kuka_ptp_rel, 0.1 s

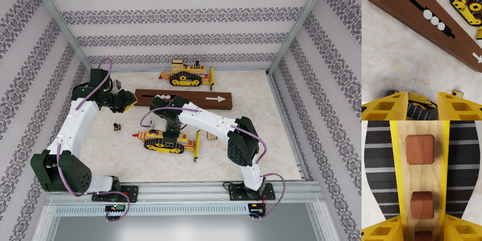R joints 55 118 106 -70 -5 -26, 232 55 113, 0 16 -99, 99 -15 -2, 31. L joints 1 83 77 -53 23 -36, 350 224 214, 44 -41 -80, 31 -76 56, 27. Camera -102 2 848, 49 1 -87, -1 -100 -1

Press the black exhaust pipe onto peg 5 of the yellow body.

R: PTP_REL {A1 -0.12, A2 0.19, A3 0.20, A4 -0.17, A5 -0.17, A6 -0.09}
R: GRIP(0.0)
